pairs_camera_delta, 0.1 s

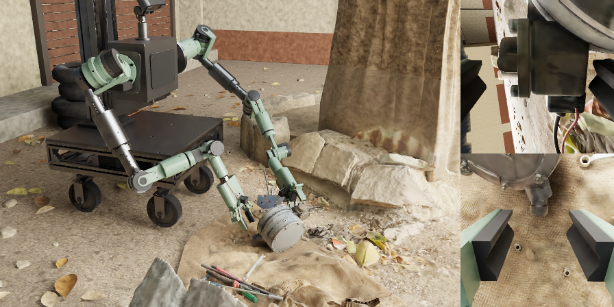R 69 273 1799, 46 88 16, -52 41 -75, 42. L 276 212 1772, 31 60 -73, -9 79 61, 74. Camera 962, 0 -94 -34

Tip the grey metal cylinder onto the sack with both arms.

R: position x=+0 y=-1 z=+2 rotation rx=+0.2 ry=-0.3 rz=+0.0 grip=+1 | L: position x=+0 y=+4 z=-8 rotation rx=+0.1 ry=+0.2 rz=-0.5 grip=-37
